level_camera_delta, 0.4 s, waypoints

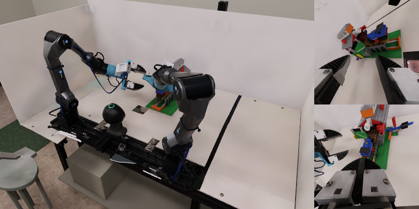R 10 543 922, -6 66 75, 92 32 -21, 0. L -80 572 1064, 92 36 13, -14 63 -76, 69. Camera 840, 0 57 82, 100 0 0

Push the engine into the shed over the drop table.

R494522495523493511500 L500500500500500500501
